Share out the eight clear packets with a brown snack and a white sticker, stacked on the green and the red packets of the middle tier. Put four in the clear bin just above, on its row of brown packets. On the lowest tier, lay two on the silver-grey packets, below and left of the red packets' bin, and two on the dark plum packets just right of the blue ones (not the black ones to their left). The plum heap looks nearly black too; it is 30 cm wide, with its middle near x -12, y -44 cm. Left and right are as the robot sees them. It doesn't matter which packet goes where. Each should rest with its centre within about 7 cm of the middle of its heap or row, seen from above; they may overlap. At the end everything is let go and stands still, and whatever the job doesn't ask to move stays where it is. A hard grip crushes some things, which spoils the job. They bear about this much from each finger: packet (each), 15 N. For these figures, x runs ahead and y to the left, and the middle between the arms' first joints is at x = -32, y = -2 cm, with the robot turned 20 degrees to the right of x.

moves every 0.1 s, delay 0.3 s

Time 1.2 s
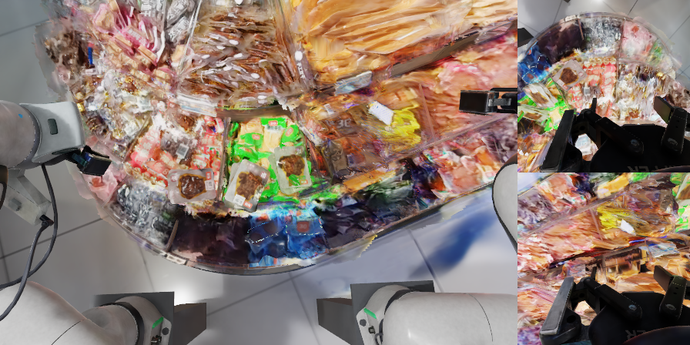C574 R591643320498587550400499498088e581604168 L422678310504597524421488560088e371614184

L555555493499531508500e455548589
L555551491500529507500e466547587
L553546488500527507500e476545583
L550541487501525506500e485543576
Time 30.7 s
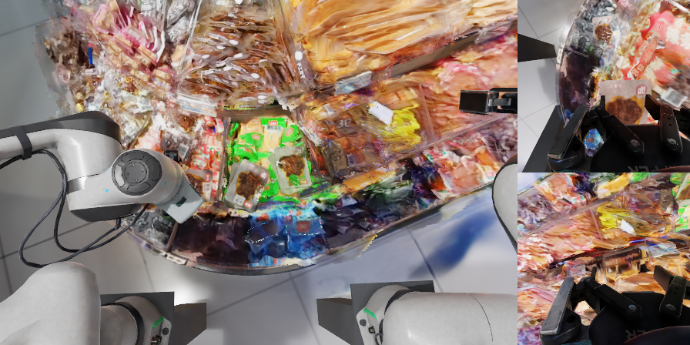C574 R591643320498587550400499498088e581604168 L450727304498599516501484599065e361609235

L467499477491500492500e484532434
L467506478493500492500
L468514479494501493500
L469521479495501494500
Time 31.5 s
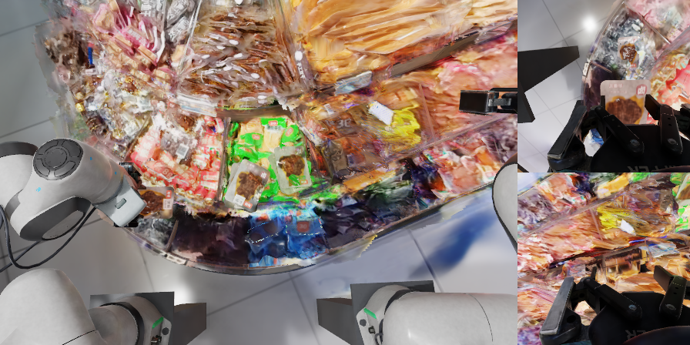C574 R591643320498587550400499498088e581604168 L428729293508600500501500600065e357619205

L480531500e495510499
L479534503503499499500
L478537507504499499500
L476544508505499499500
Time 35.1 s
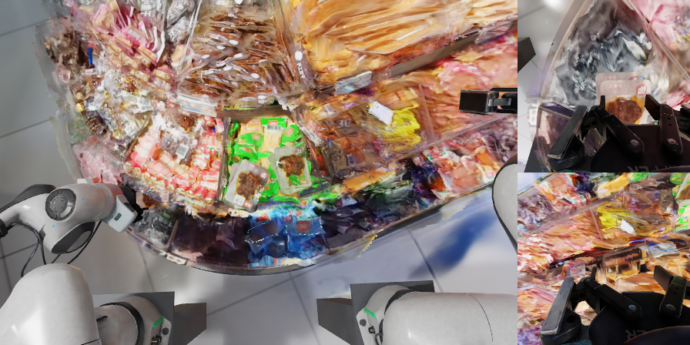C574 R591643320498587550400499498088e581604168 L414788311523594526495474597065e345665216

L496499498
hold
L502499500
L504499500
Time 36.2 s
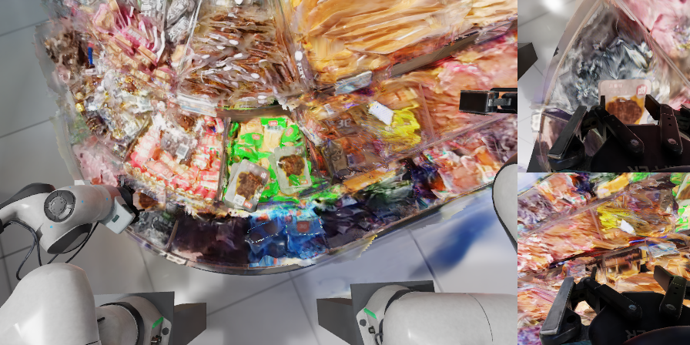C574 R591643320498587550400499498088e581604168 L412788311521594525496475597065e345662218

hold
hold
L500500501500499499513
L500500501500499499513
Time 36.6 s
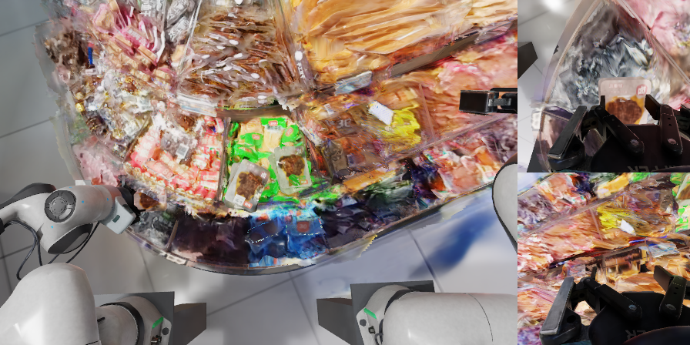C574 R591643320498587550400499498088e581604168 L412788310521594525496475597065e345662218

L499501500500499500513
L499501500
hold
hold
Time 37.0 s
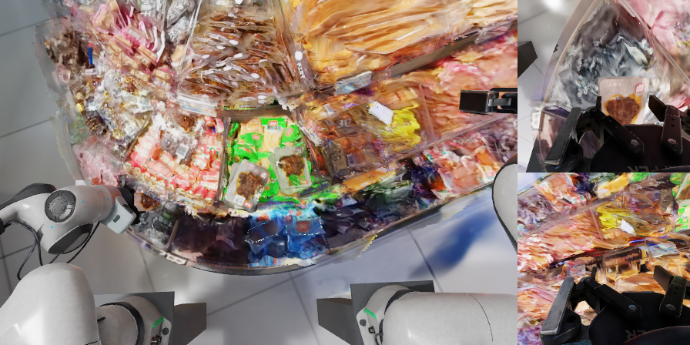C574 R591643320498587550400499498088e581604168 L413788310521594526496475597078e345662218

hold
hold
hold
hold
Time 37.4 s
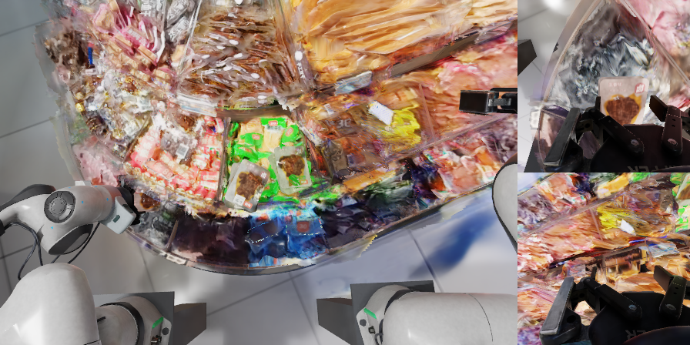C574 R591643320498587550400499498088e581604168 L413788310522594526495475597078e345663217

hold
L497486497
L494472493
L491456485
L488444475
L485435462
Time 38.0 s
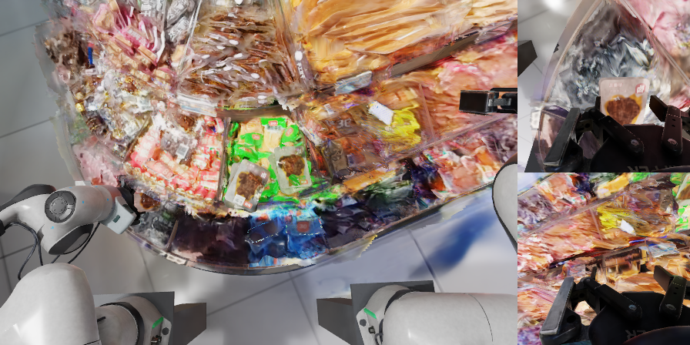C574 R591643320498587550400499498088e581604168 L413787311522594526495474596078e345661215

L485431454498502501500
L489448459497503501500
L493466468496503501500
L498483479496502501500
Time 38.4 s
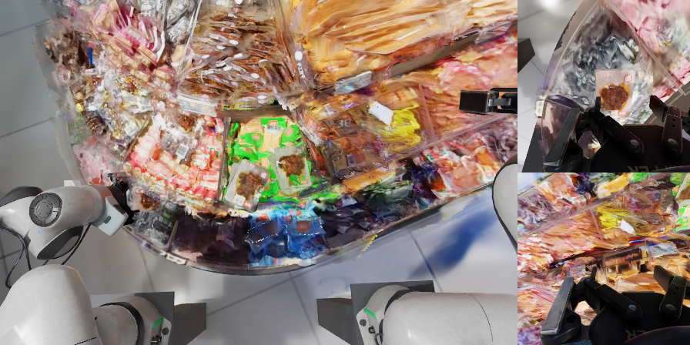C574 R591643320498587550400499498088e581604168 L410772307522593529493472596078e347651208

L501492490497502500500
L503495497
L502496498
L501497499
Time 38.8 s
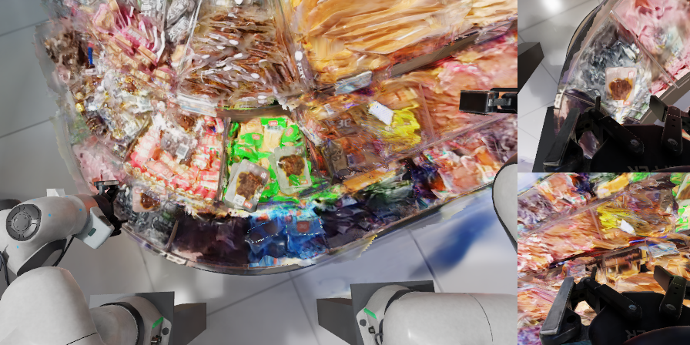C574 R591643320498587550400499498088e581604168 L408765300520594527495473596078e350637203

L499497498
L498498498
L498499498
L498500498
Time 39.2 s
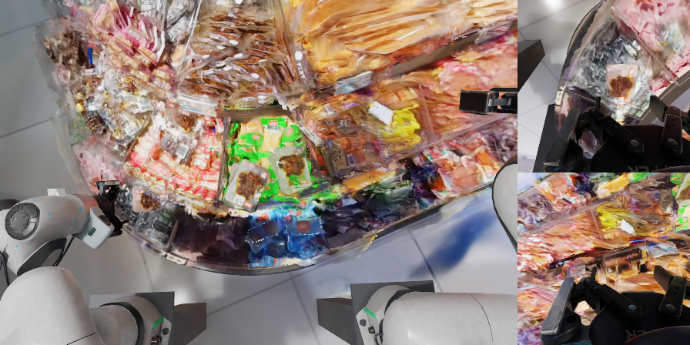C574 R591643320498587550400499498088e581604168 L409764300522594527495474596078e350636204

L500500499
hold
hold
hold
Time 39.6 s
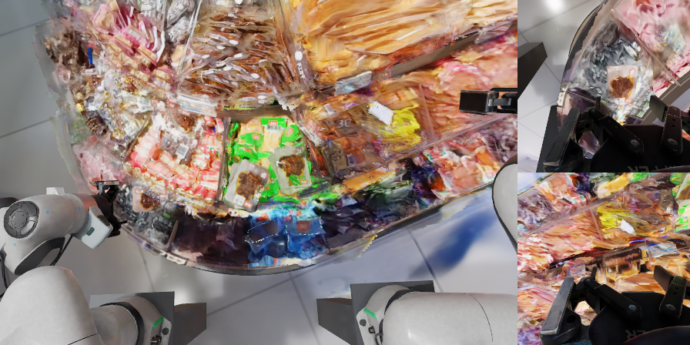C574 R591643320498587550400499498088e581604168 L408764299521594526497475597078e350634206

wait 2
R499499500e499500500
R494498499e495501499
R487495497e489502498
R478493496e480503496
R470491493500499501500e471506495
R464490491e462509494
R458492488500498500500e454512493
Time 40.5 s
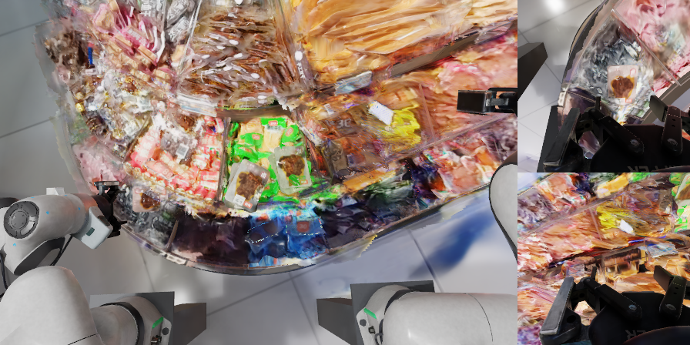C574 R588643320497586550400499497088e579605168 L408764299521594525497475597078e350633206

R452495487499497500500e448516493
R447500487499497499500e443520493
R444507488498497499500e439523496
R441515491498497499500e436526499
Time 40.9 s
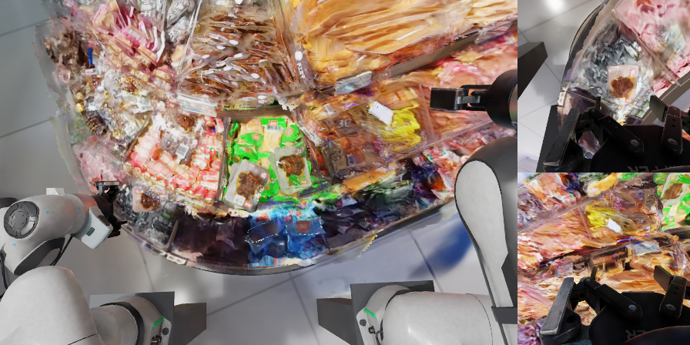C574 R575641320495586550400497495088e570606168 L408764299521594525496475597078e350633206

R440524493497496499500e434529502
R441533496496496498500e432532506
R443542498495496498500e432535510
R446551501494497499500e433538514
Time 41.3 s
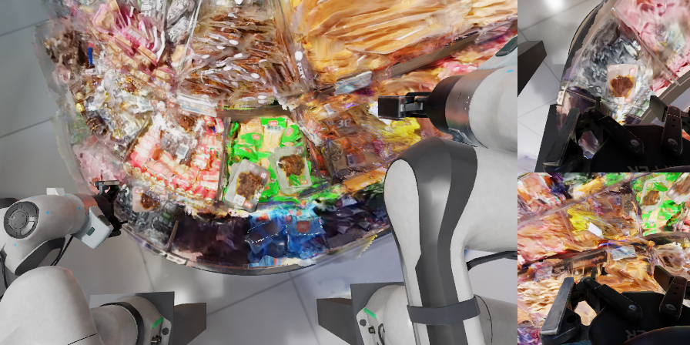C574 R555645318492588547400496492088e554610169 L408764300522594526495474597078e350634205

R451558504493498499500e435540518
R458564506493498500500e437542521
R465568508493498500500e441544523
R472570508493499501500e446545525
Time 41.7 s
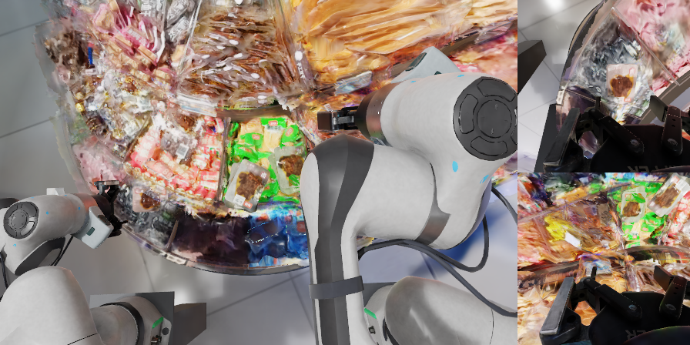C574 R535662318490591540401495488088e537618173 L408764300522594526495474597078e350634205

R479570509493499501500e451545526
R485568508493500501500e456544526
R491564508493500501500e462543525
R495558507494501502500e467540523
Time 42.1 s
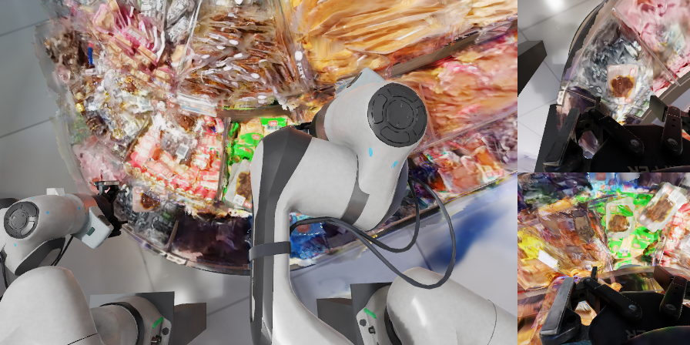C574 R524686319488595529401491487088e523627180 L408764299522594526495475597078e350634205

R498550507496501502500e473537520
R500540507497500502500e478534517
R501529506499500502500e484529512
R501516506e489524508
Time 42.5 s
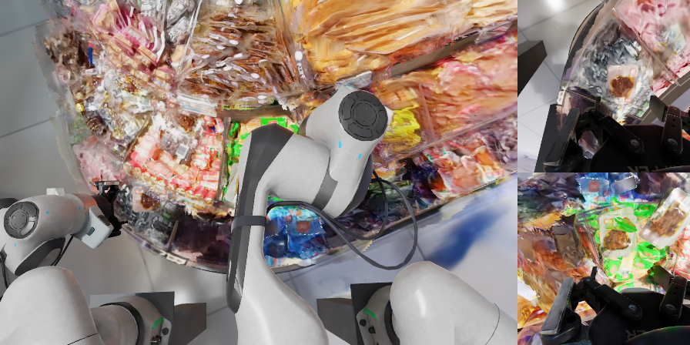C574 R521707320486597520401488489088e513634187 L408764299522594526495475597078e350634205

R501505506e493519504
R500497506
R500494506
R500494506
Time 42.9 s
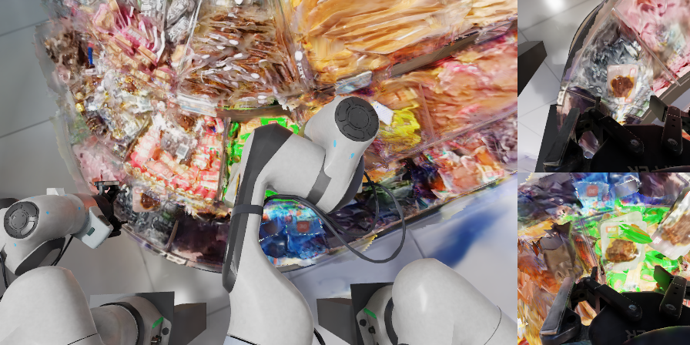C574 R521716320485597517401487491088e510639190 L408764299522594526496475597078e350634205

R500494506
R500494506
R502494505
R503495504
R503496503
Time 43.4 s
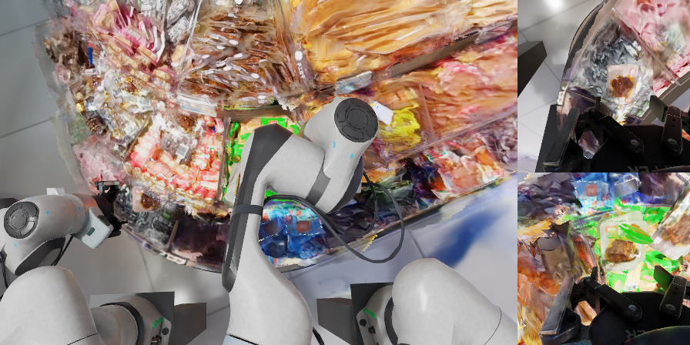C574 R520716320484597518402486490088e509640191 L408764299521594526496475597078e350634205

R502498501
hold
hold
R499500498
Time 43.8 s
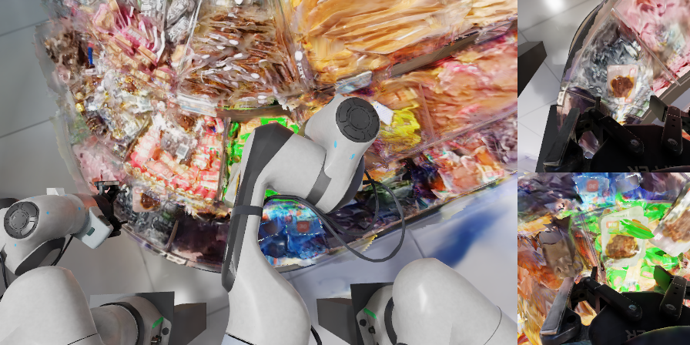C574 R521715322485597520401487489088e509643190 L408764299521594526496474597078e350634205

R499500498
R500500498
R500501498
R500501498
R500501498
R500501498
R499501498
R499501498
R499501498
R499500498
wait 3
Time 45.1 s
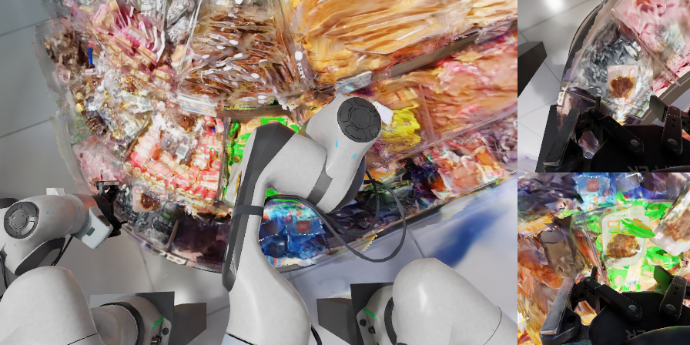C574 R521715322484597520402486489088e508643191 L408764299521594526496474597078e350634205

hold
hold
hold
hold
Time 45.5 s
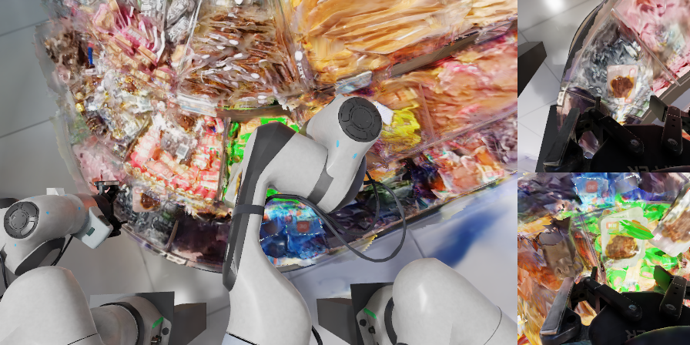C574 R521715321484597519402485489088e509642191 L408764299521594526496474597078e350634205

hold
R500509497500500499493
R499515495500500499493
R498521493500500499494
R498522493e504497494
R498519495e504495496
R498516497
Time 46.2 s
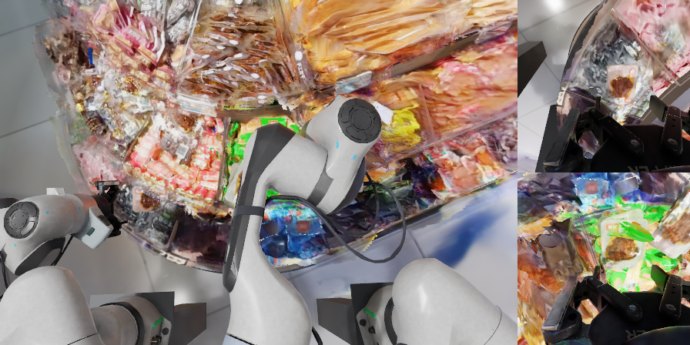C574 R521717320484597518402486489081e509642190 L408764299521594526496474597078e350634205

R497514498
R497513499
R497514500
R497514501
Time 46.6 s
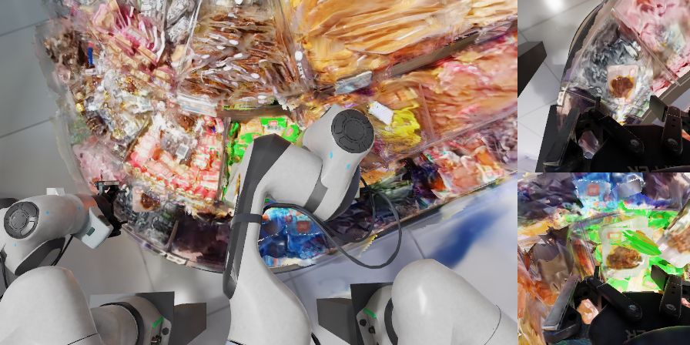C574 R520721318485597519402487488081e510642188 L408764299521594526496474597078e350634205

R498512501
R499509502
R499506502
R499504503
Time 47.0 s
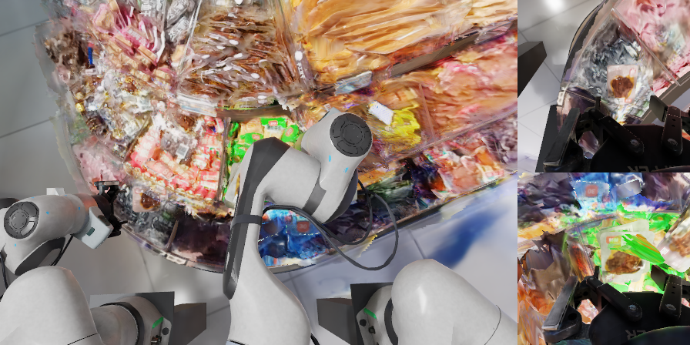C574 R520724318484597518402486489081e510642188 L408764299521594526496474597078e350634205

R498504503
R498504502
R499504502
R499503502
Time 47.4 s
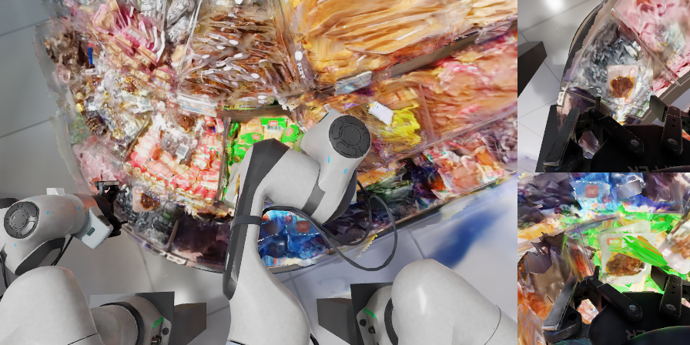C574 R520724318484597519402486489081e510642188 L408764299521594526496474597078e350634205

R499502502
R499501502
R499500502
hold
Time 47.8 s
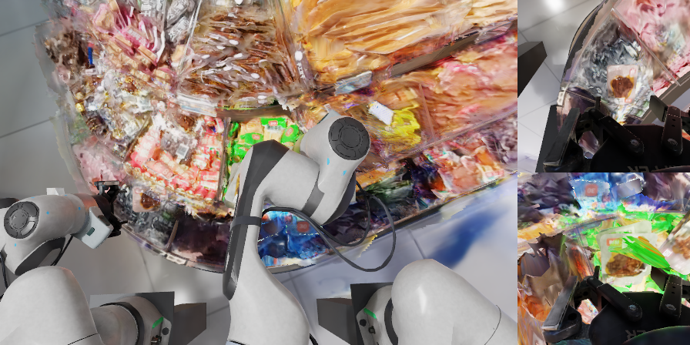C574 R520725318484597519402486489081e510642188 L408764299521594526496474597078e350634205

hold
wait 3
R498502501
R498504500
R499504500
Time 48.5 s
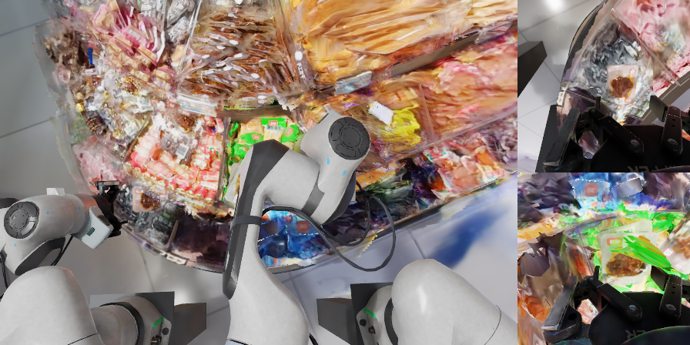C574 R520725319484597519402486489081e510642189 L408764299521594526496474597078e350634205

R499503499
hold
hold
hold
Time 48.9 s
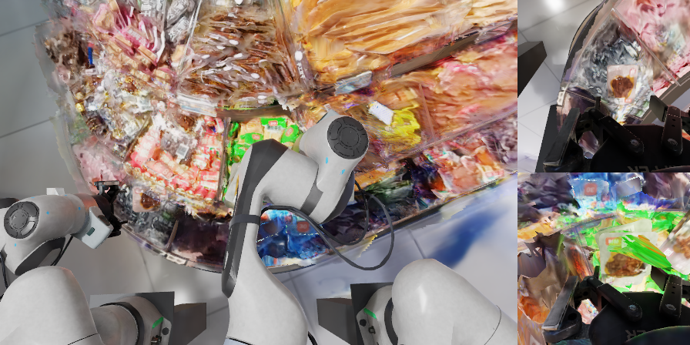C574 R519726319484597519402486489081e509642189 L408764299521594526496475597078e350634205

R500500500500500500483
R500500500500500500483
R500500500500500500485
hold
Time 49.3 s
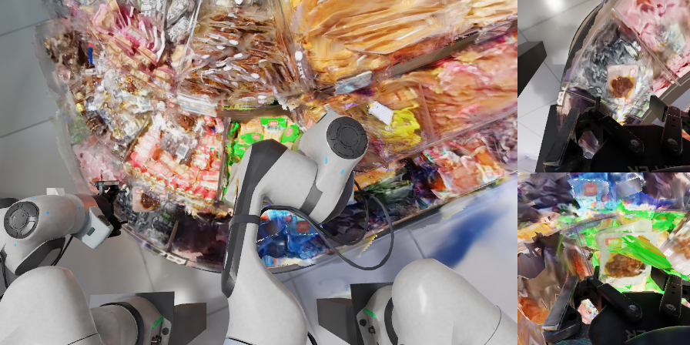C574 R519726319484597519402486489081e509643189 L408764299521594526496475597078e350634205

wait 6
R500496500
R500492500
R500481500
R500471499
R501474498
R502482494
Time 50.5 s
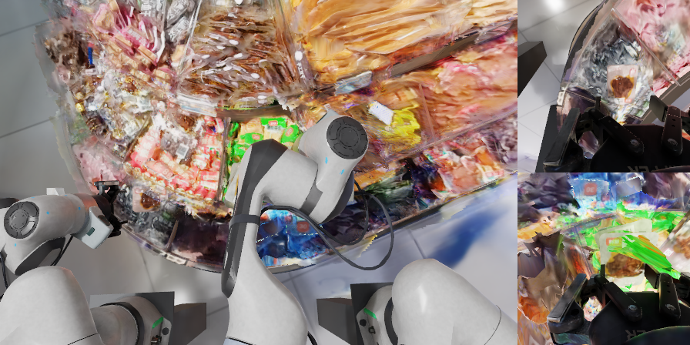C574 R519726319484597519402486489065e509642189 L408764299521594526496474597078e350634205

R502491491497500499500
R503496490497500498500
R503497490497500498500
R503497490497500498500
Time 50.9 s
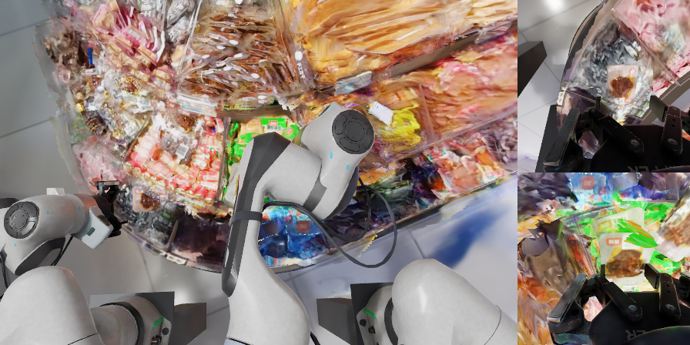C574 R518720321482596522402484489065e510641189 L408764299521594526496474597078e350634205

R502496491
R501497494
R502498496
R503500498
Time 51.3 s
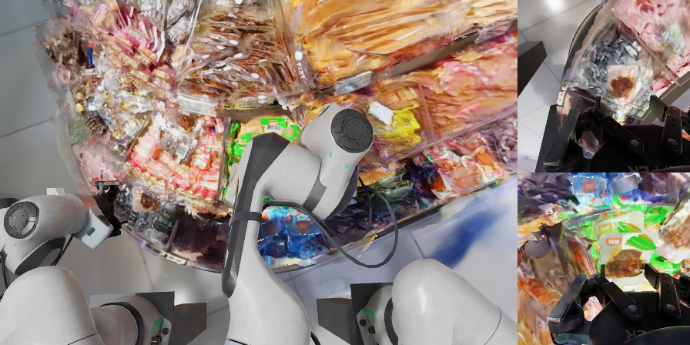C574 R519720320484597519402486489065e510641189 L408764299521594526496474597078e350634205

R504501499
R503501500
hold
hold
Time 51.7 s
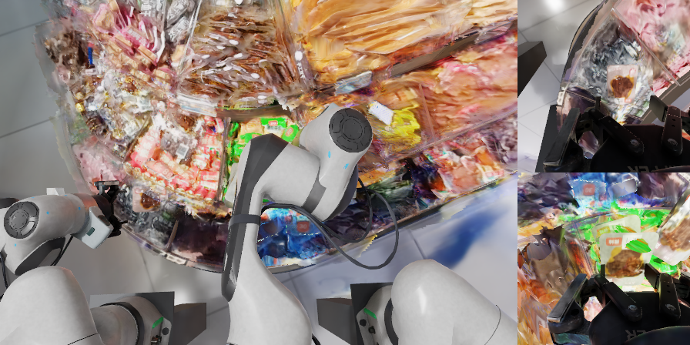C574 R519719319484597519402486489065e511640188 L408764299521594526496474597078e350634205

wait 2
R506489489499498499500
R512479477497496498500
R523469464495493498500
R530463455493492499500
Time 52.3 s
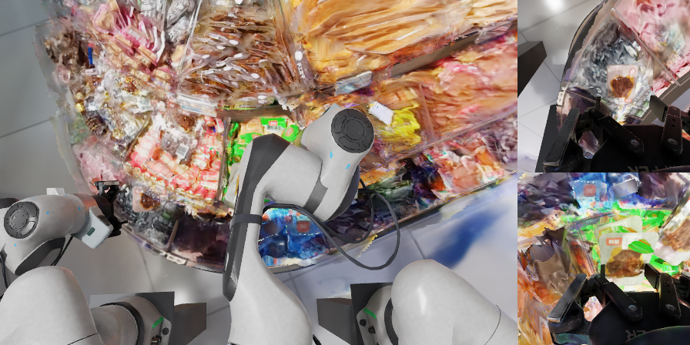C574 R519719318484597518402486490065e512640187 L408764299521594526496474597078e350634205

R536469456493492500500
R538477462493492501500
R538485468493492500500
R540494475493492500500
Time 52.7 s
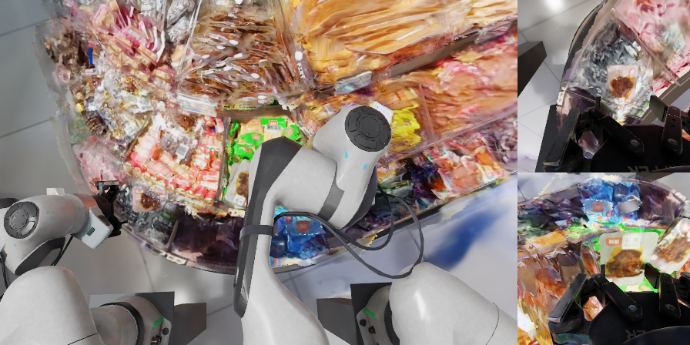C574 R527709306486599510402487485065e516637182 L408764299521594526496474597078e350634205

R541499479493493500500
R542503482493493500500
R542510486493493501500
R542516491493493501500
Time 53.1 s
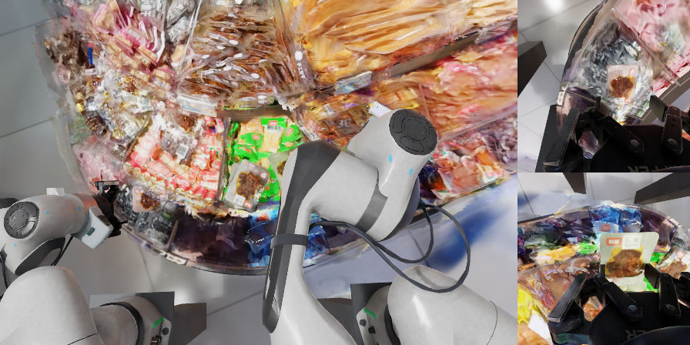C574 R539706296485599501403486480065e520633179 L408764299521594526496474597078e350634205

R541520494492493502500
R539525498493494502500
R537530501494494501500e475474558
R536534504495493501500e477475563
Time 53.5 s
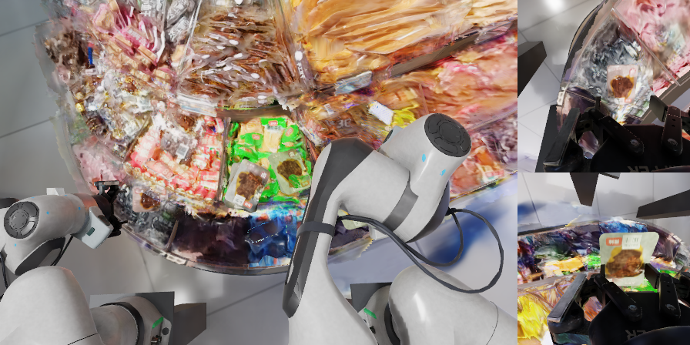C574 R552710289485599493405484475065e517629184 L408764299521594526496474597078e350634205

R525526507497495500500
R521529510500495501500
R518532514502495502500
R521538515502494502500
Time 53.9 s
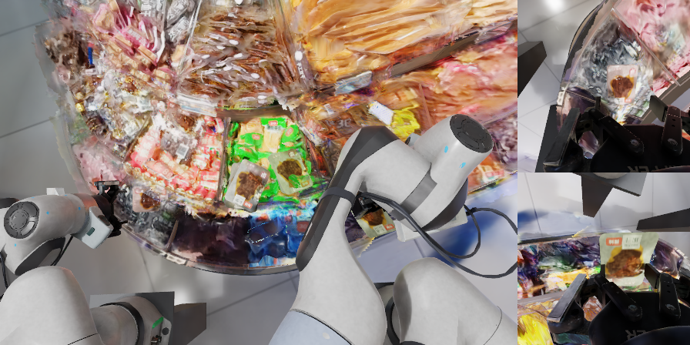C574 R563718286485598484406481471065e512623197 L408764299521594526496474597078e350634205

R515530513502495502500
R516532514503496503500e491490554
R515535518505495503500e492492557
R517541519506494503500
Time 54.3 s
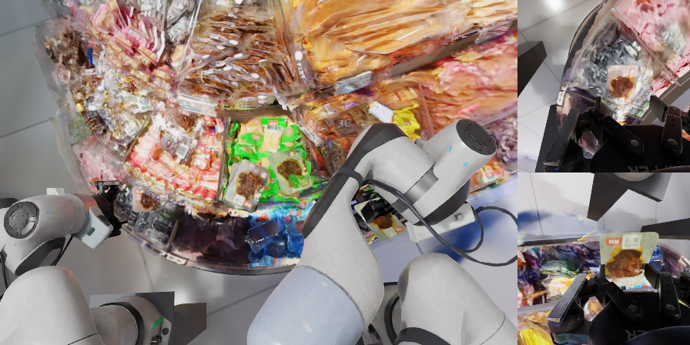C574 R570727285486597482408480467065e509620209 L408764299521594526496474597078e350634205

R513532517505495502500
R512534519507496503500
R511537523509496503500
R513543523511495503500
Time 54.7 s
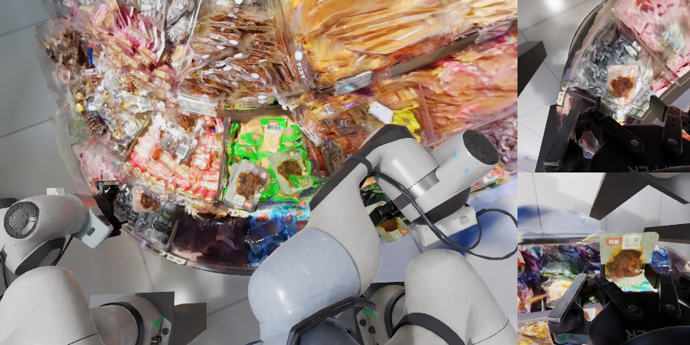C574 R575737286484597483410479462065e507619223 L408764299521594526496474597078e350634205

R513547523512495503500
R513549525514495503500
R510541524513496503500
R508541527515497502500
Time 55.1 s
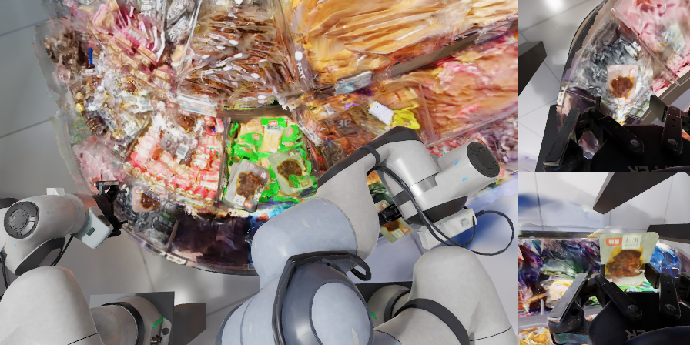C574 R579747289482598490412480457065e506620237 L408764299521594526496474597078e350634205

R507542531518498502500
R507535527515498500500
R507537528515498499500
R506539532517499499500
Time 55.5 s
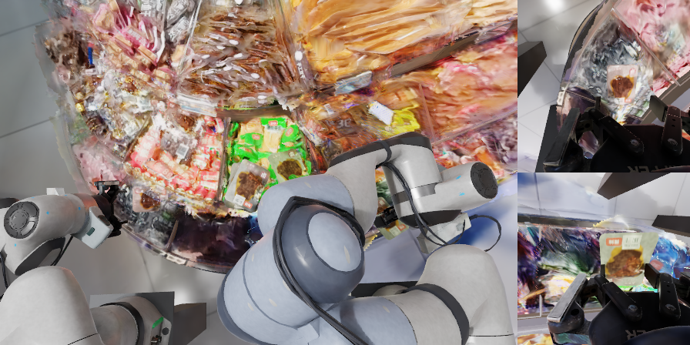C574 R580758294477597504414482452065e507624251 L408764299521594526496474597078e350634205

R505534529515499499500
R503536528515499499500
R502534529515499500500
R500533529516499500500
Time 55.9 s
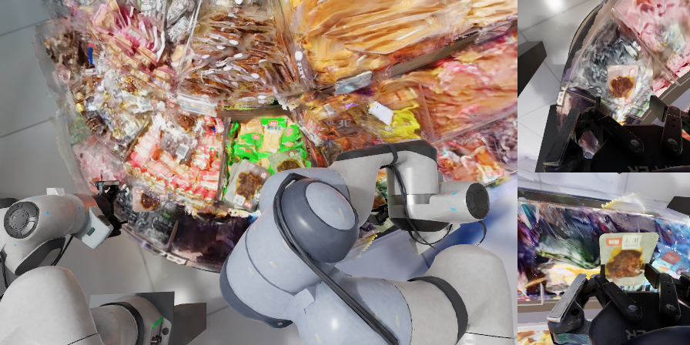C574 R579767301476595519415488449065e507630258 L408764299521594526496474597078e350634205

R502527522511500500500
R503524519510500499500e503521521
R502521518509500499500e506516521
R501519518509501500500
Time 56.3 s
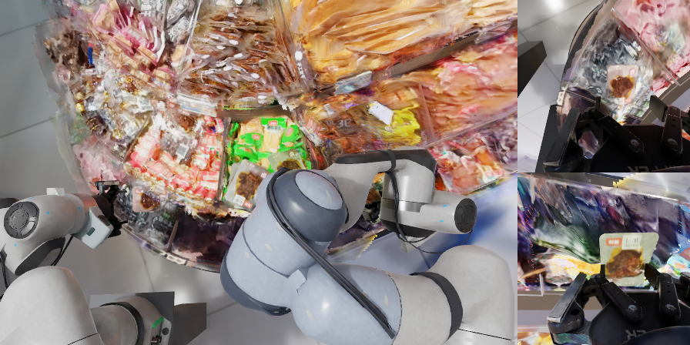C574 R578773308475592531415495447065e506636262 L408764299521594526496474597078e350634205

R501517516508501500500
R502516514507501500500
R502515512507501499500e509506521
R502516511506501499500e510504522
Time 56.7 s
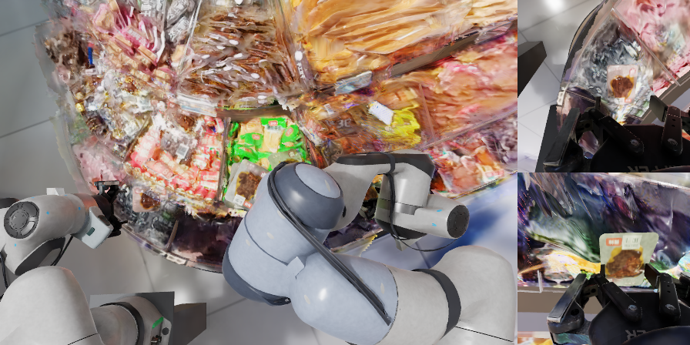C574 R577777312474589537416498446065e507639265 L408764299521594526496474597078e350634205

R502516511506502499500
R502514511506502500500
R502511508505502499500
R502509505503502499500e509500515
